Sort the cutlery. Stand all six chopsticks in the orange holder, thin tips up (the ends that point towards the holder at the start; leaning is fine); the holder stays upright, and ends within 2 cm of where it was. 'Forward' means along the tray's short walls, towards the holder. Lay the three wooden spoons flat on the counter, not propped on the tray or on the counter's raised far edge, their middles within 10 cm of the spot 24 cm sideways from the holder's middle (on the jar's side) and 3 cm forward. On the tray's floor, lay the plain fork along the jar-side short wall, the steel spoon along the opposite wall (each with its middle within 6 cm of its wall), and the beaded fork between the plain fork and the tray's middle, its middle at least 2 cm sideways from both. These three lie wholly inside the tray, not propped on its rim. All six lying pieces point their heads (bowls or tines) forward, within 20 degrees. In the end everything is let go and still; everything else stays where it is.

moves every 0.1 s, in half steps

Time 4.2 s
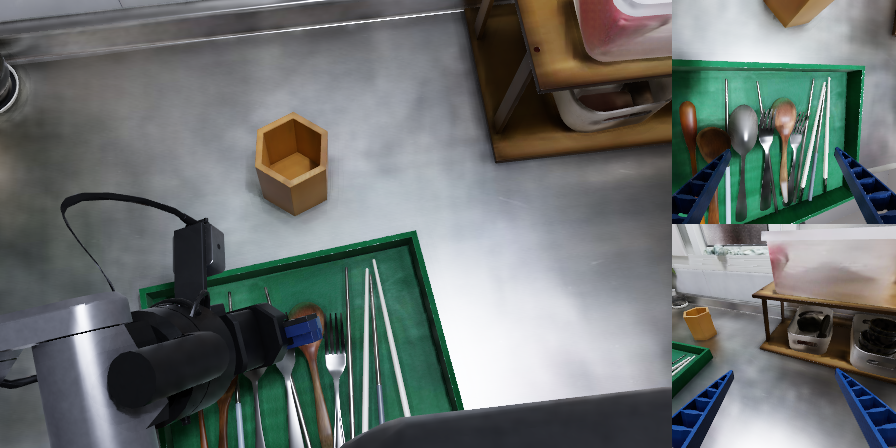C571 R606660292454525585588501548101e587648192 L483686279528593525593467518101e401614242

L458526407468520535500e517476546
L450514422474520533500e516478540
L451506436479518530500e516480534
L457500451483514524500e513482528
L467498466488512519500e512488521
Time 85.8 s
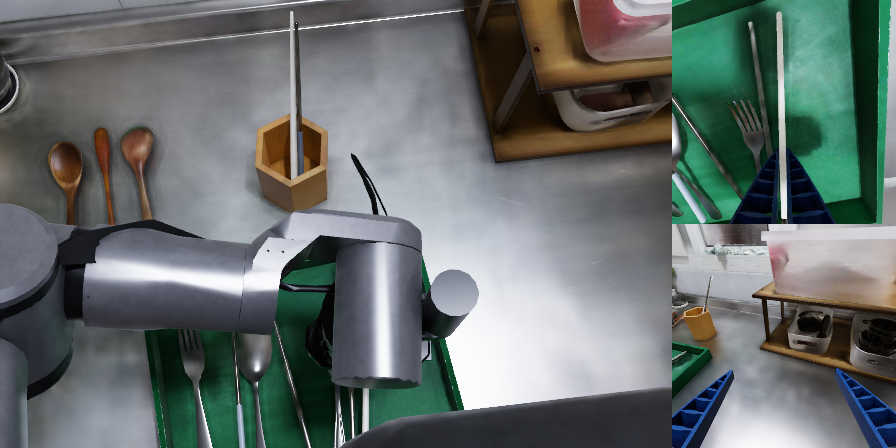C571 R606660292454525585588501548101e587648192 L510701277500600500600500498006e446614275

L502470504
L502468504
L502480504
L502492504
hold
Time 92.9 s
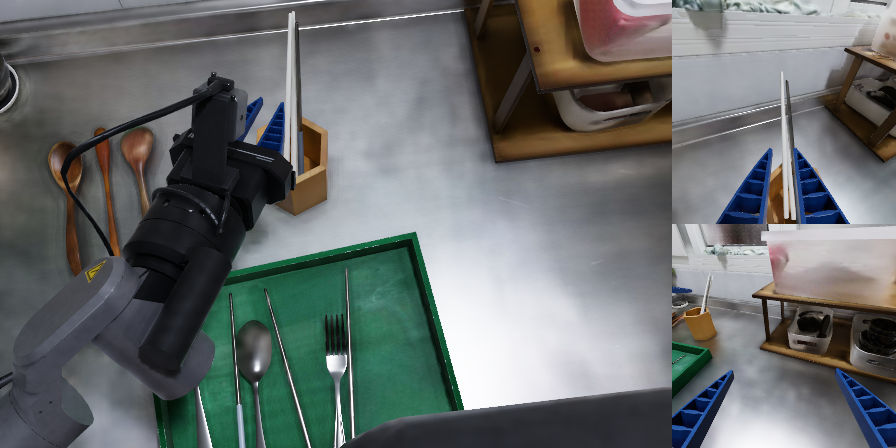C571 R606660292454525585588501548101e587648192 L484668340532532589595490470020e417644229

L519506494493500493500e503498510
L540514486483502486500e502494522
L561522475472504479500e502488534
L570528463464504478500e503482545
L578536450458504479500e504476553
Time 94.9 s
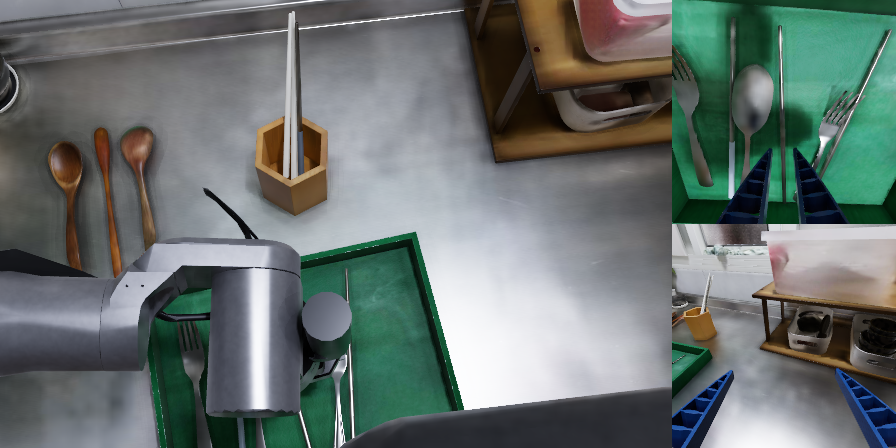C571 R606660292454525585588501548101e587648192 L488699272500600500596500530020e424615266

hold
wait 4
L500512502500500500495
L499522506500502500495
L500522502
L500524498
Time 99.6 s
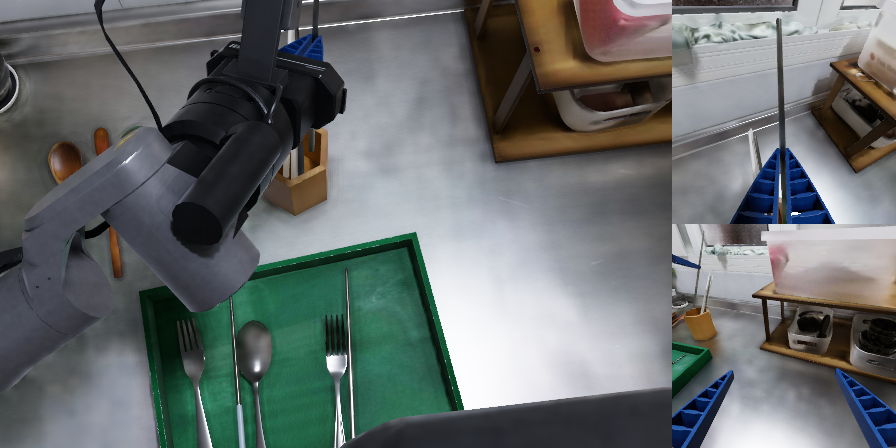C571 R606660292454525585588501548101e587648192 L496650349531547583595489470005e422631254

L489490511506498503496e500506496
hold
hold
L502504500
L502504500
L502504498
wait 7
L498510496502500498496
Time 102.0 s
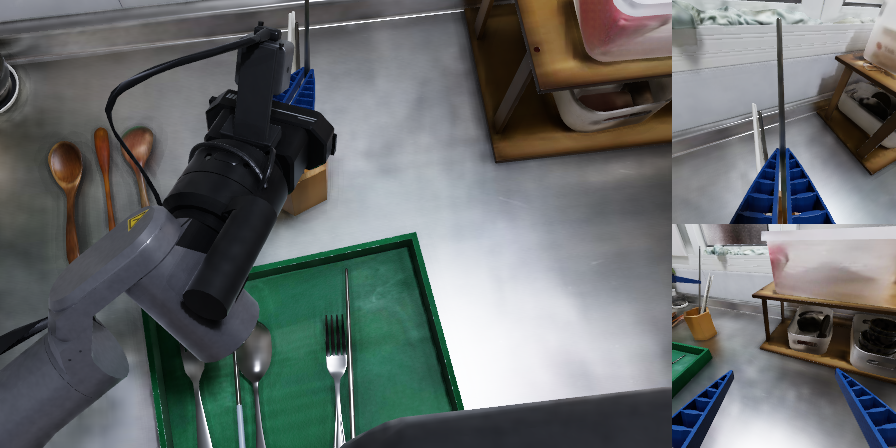C571 R606660292454525585588501548101e587648192 L494662345531536588595490470005e423642240

L497526492506500499495
L495534489504498498495
L497530490504498498495
L497526492502500498495
L496526496
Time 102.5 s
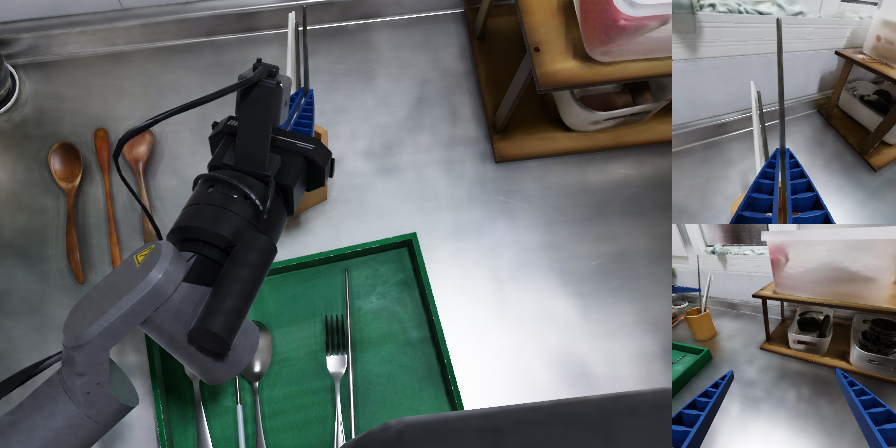C571 R606660292454525585588501548101e587648192 L494668343532531589595490470005e425647234

L496528498
L498528498
L500524498
L498516498
L498514498
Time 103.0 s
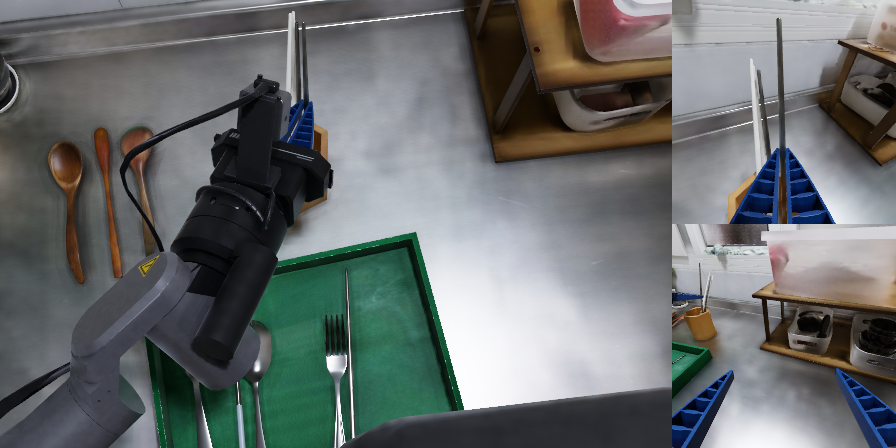C571 R606660292454525585588501548101e587648192 L493674342532531589595490470005e426649231

L500516498
L498512500500498500514
L498504500500498500514
L498500502500500500510
hold
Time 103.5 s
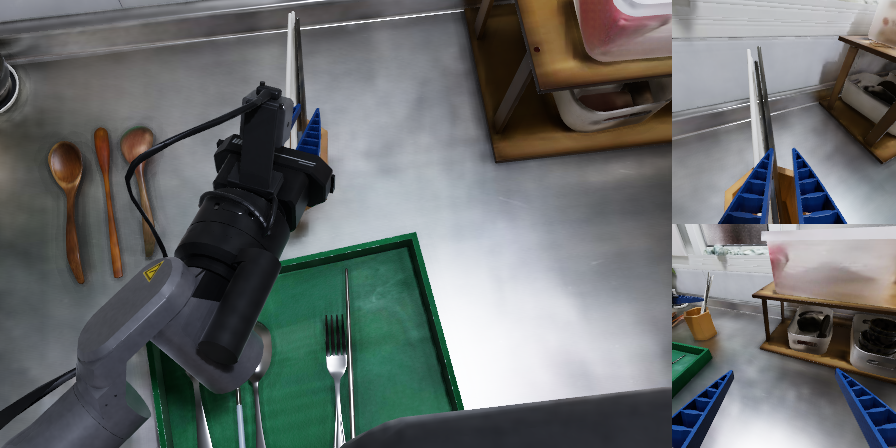C571 R606660292454525585588501548101e587648192 L494675342531532590595490470018e427650230

L498498502
L496498502
L496500502
L496488500500500500496
L494476495
L494470495
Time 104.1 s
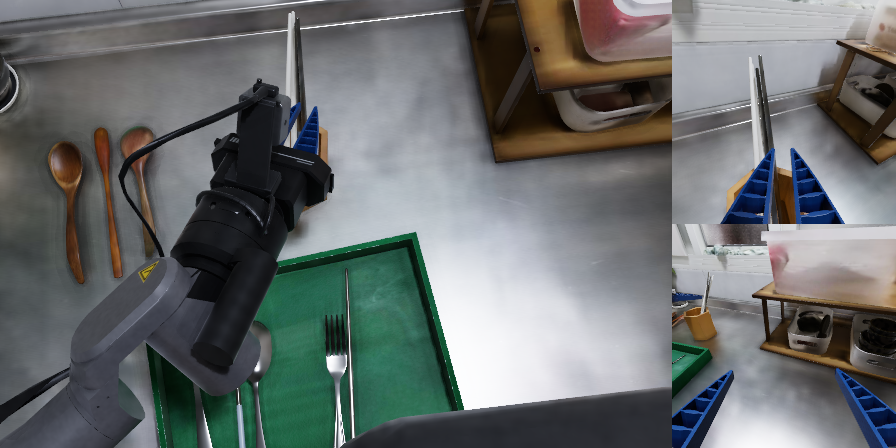C571 R606660292454525585588501548101e587648192 L493673341532532589595489470015e426649230

L492472495
L492470495
L494478497
L496488502
L496496504
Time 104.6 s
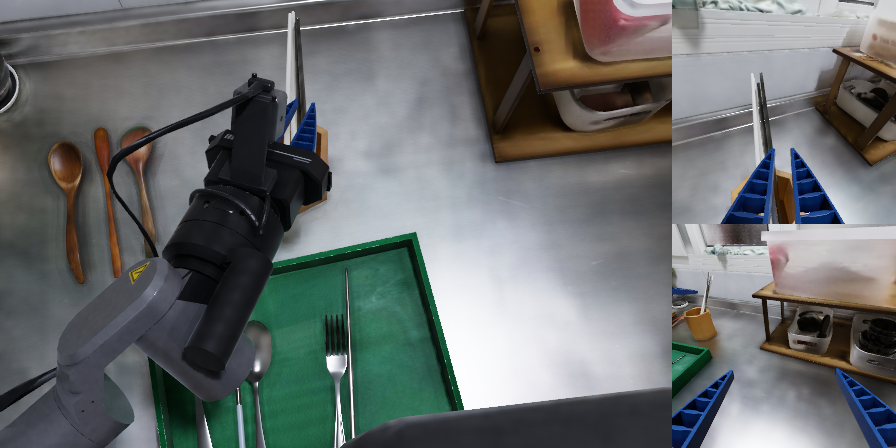C571 R606660292454525585588501548101e587648192 L493668340532532589595489470015e423647231

L496498504
L496498504
L496498502
L496498502
L496498504
L494500503
L494500503
L496500504
L496498502
L496498502
L496498502
L496500504
L496500504
L498502500e500500502
L507506495492500497500e497496508
L520516482483502492500e494490517
L531522473477502487500e489484527
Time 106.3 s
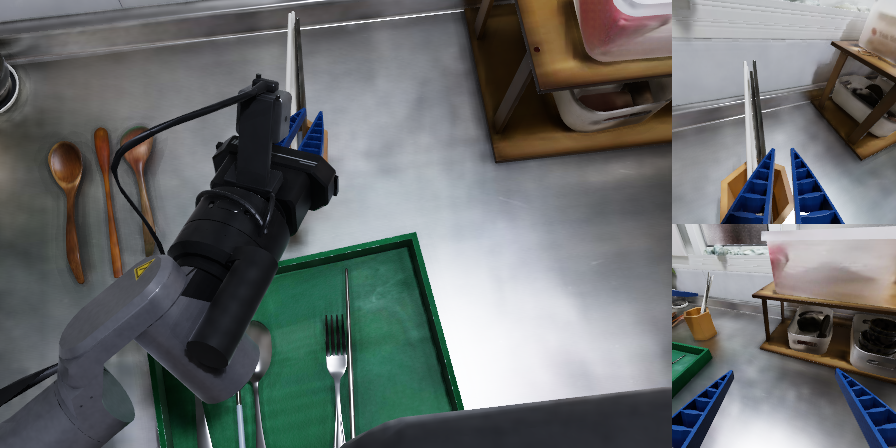C571 R606660292454525585588501548101e587648192 L496671337534538586594482471015e423646233

L537534460467502488500e488478533
L540542446461504490500e488474539
L536546431457504491500e485468541
L525556416450502497500e485464541
L513560403447500502500e485460543
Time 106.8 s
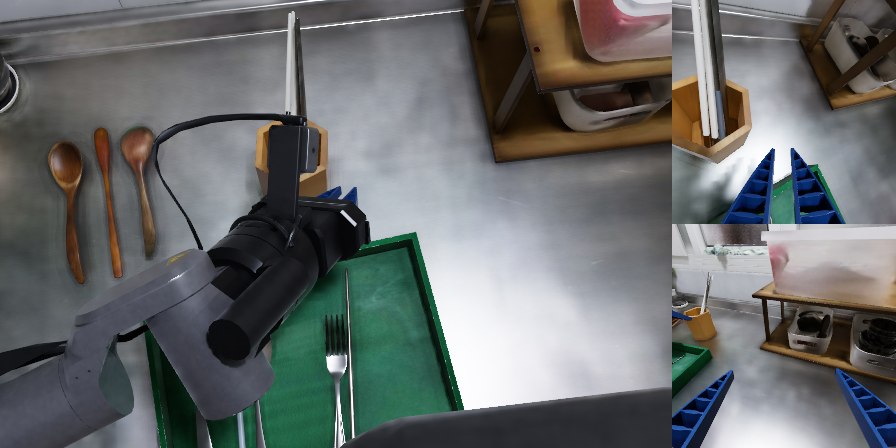C571 R606660292454525585588501548101e587648192 L505685318539567563591463483015e420639242

L496558391447498510500e485456543
L475556383448498516500e485454541
L459548381449496521500e486454537
L440540383451494527500e488456533
L432526390457496529500e491456529
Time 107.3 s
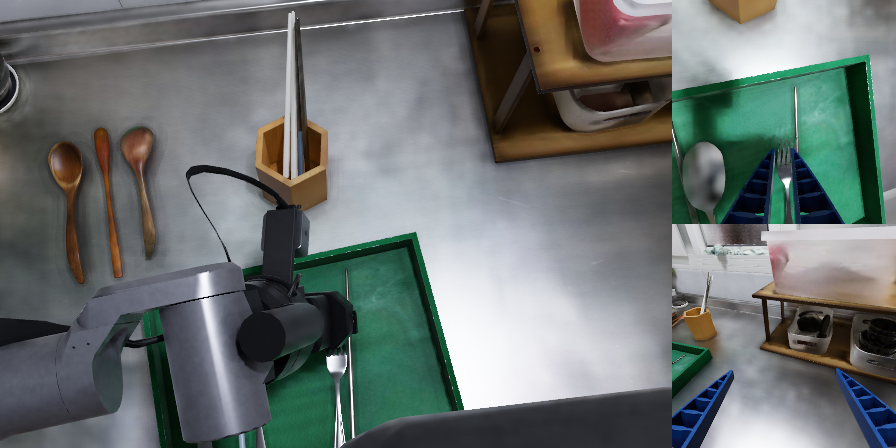C571 R606660292454525585588501548101e587648192 L495698285522595524597476503015e417628252

L424514401462494530500e489458525
L427506416469494527500e490462519
L435500434475496523500e492470515
L447496454484496520500e495478511
L469494474491498511500e497486508
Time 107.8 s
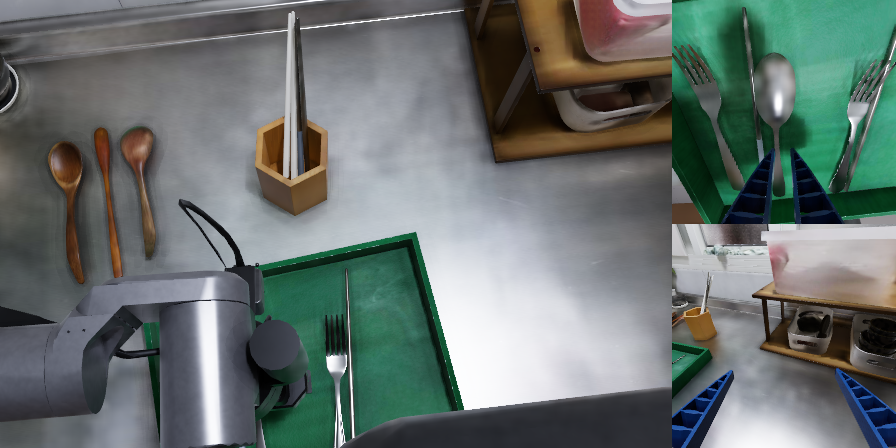C571 R606660292454525585588501548101e587648192 L480699266501600501599499511015e415620256

L487498493e498492502
L494500501
hold
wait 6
L500510502
L498522502500502500500
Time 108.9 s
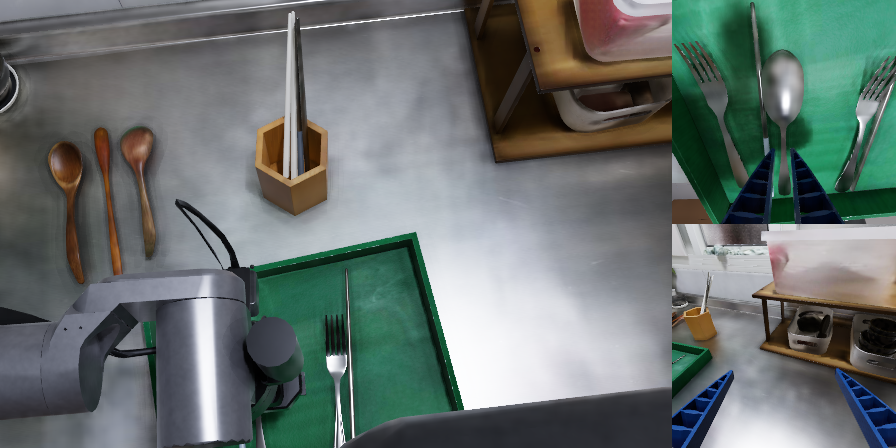C571 R606660292454525585588501548101e587648192 L478701266500600500599500511015e415620256

L500530498
L502530496
L502526496
L502522496
L502516496
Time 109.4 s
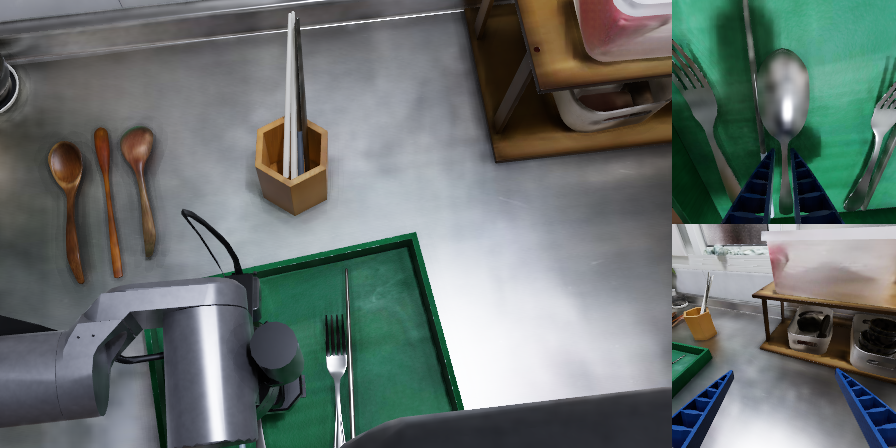C571 R606660292454525585588501548101e587648192 L478707266500600500599500511015e415623255

L502512498
L502506498500502500485
L502502498500500500485
L502502498500500500492
L502502498500500500492
L502502498500500500492
L502490500
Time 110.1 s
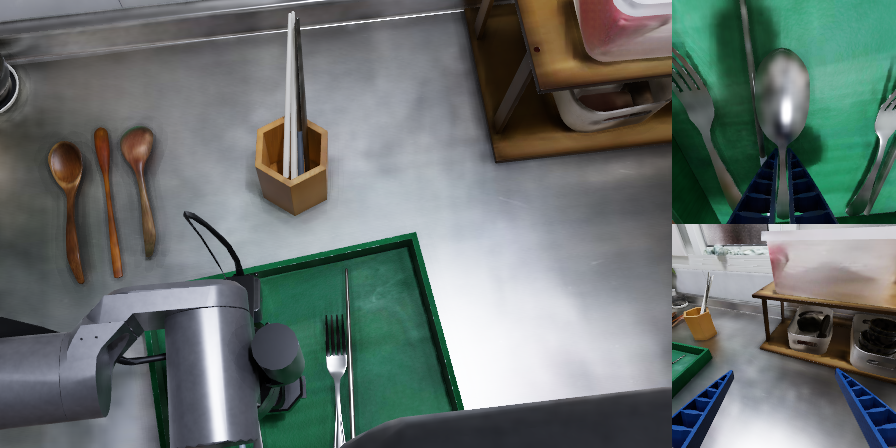C571 R606660292454525585588501548101e587648192 L478708266500600500599500510009e415623255

L502478502
L501468506
L499468508
L499470508
L499470508
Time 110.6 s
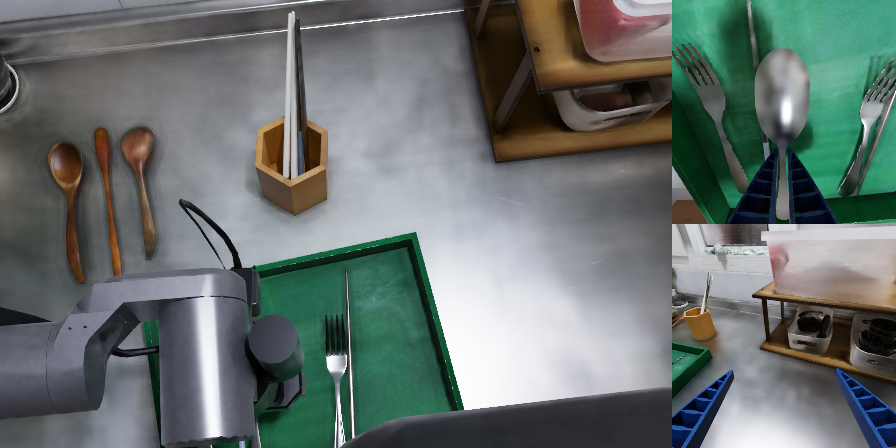C571 R606660292454525585588501548101e587648192 L478701267500600499600500510009e415620256

L499476508
L499488506
L500496504
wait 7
L511500507e509502507
L542502523500496498492e535506528
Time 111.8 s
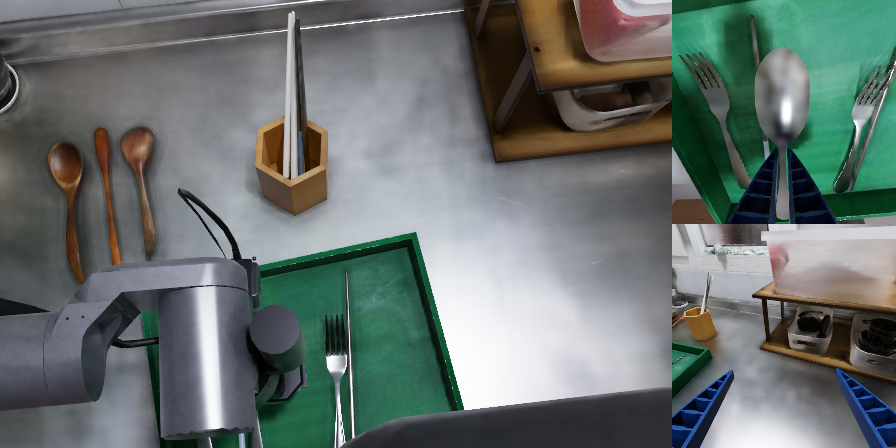C571 R606660292454525585588501548101e587648192 L480699269500600500599500511009e418619259

L584502539500492496492e571508550
L616500547498492498492e604506564
L634494545498492498492e626498566
L635490533500492500492e631488555
L625488520502494502492e626484540
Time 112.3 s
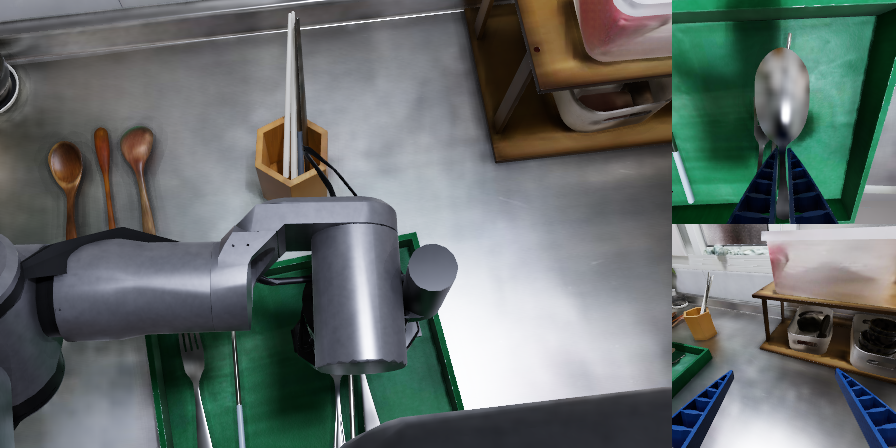C571 R606660292454525585588501548101e587648192 L510698279501600499598499521009e443619272

L600490509502498502492e604484523
L560494503502500502492e565488511
L522498498e528496503
L504502498
hold
